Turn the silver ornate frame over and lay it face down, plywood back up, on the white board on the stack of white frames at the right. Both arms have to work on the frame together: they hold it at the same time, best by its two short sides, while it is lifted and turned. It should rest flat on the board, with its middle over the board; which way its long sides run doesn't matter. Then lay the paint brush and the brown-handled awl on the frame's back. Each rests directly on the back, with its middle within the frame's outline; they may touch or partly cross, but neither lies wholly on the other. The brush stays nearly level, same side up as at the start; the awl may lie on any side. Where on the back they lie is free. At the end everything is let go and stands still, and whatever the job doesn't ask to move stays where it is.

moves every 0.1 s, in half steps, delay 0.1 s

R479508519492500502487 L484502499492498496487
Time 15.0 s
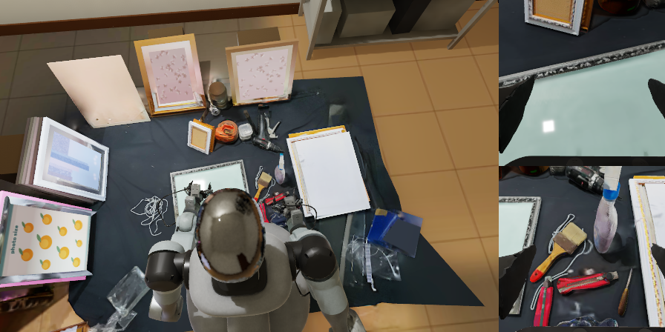C570 R528841336483561577598502520093e566761198 L422867361507558581600501491093e412787216

R456516538484498505487 L468504496485494489487
R441508555483498509490 L456496504483492489490
R462502538492498506500e511544551 L474494505490496493500e463496512
R464508534490500505488e517542559 L474494505490496493488e457494514
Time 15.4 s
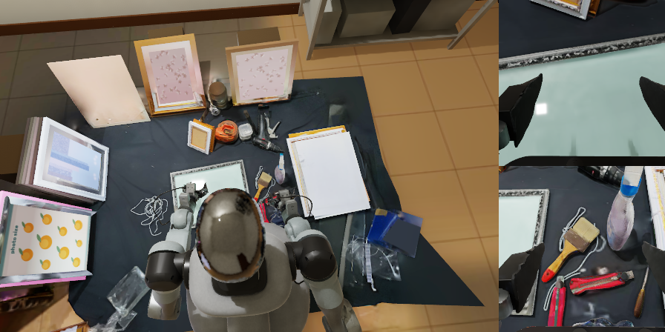C570 R521843342480568571598507520081e563771205 L416869360508565575600494495081e410787218

R456526536482498503488 L470506496485496489488
R443522551482496505490 L462502504483494487491
R462512534490498505500e505538562 L472500504490496493500
R466518532488498505489e575520600 L472504503490496493490e469496518
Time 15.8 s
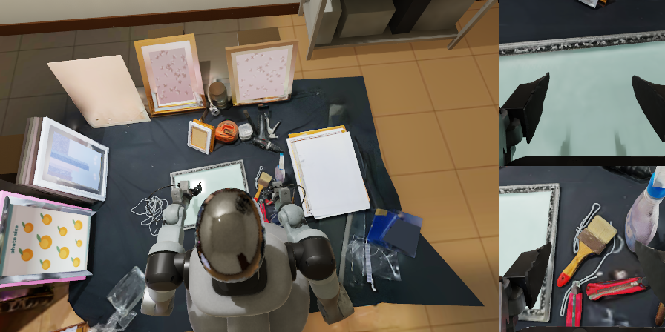C570 R513847349477575562597513520070e564781219 L410869359510572568599487499070e403787221

R460532534482496503489 L468514494483494489490e461496524
R455534548480494503491 L454514500480494491492
R470522528488496501500e550504607 L474508503488496493500
R478526531488496499491e529504594 L472510501488496493492
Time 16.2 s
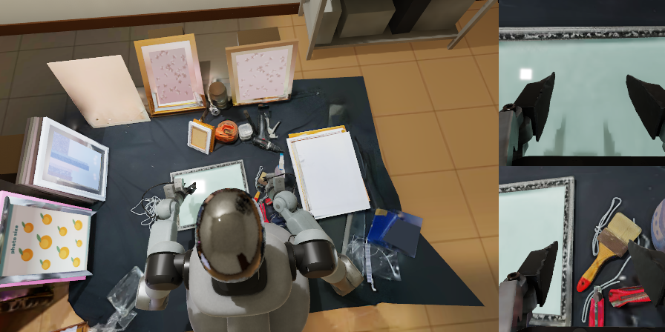C570 R504852355473581553596520519059e576784242 L405871359513578561598480504060e397787226

R462538530480496505492 L468516496485494489492e456490530
R459542546480498505494 L454516502483492489494e414470541
R480530531488498501500 L468514498488496495500
R479534525486498501494e504494582 L474518495486498495494
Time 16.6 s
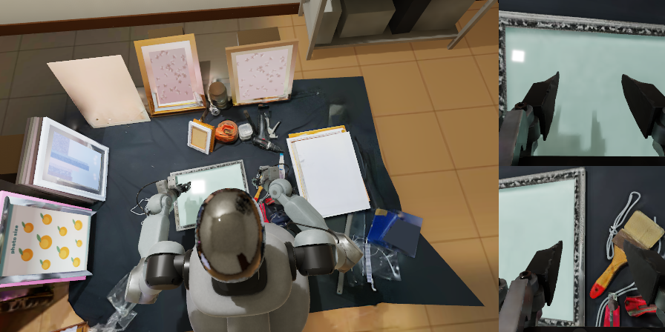C570 R497858362469585542595526518052e578786262 L398874359517583553596474511053e388784232

R465544526478498505494e500490604 L474524493481496489495e425462546
R468550544478498503500 L452522497480494491500e413452559
R486534531488498499500 L466518496488496495500
R481538523488498501500e488488565 L470522492486496495500
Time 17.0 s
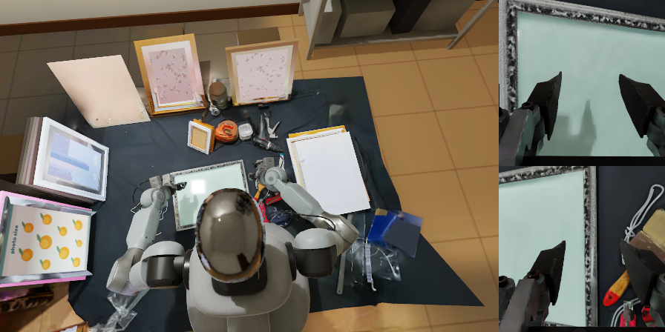C570 R491866368466589531594531515047e577784279 L393877358521587545593468517049e374777241

R469550522482498505500e482484581 L470526492483494489500e449462555
R470556536482498503500 L450526497480494491500
R474562533484498503500 L448534493478494491500
R475568527486500503500e456488572 L456538494479494489500e460454582
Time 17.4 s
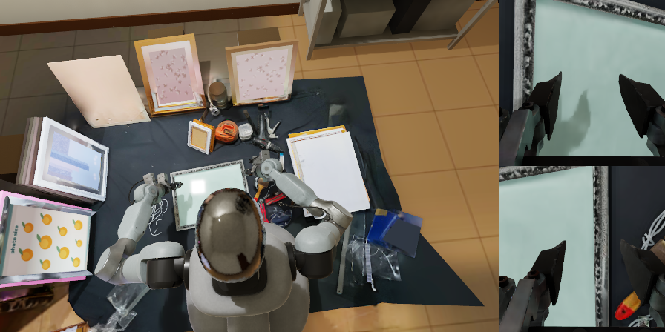C570 R484874373462590520592536513046e572783293 L387881357527590535590463525048e366770251

R483568523486500501500 L450538491480494491500
R491546516492500500500 L458528492486496495500
R495538512494500498500 L468528492488496497500
R495538510494500500500e478480545 L474530495490496495500
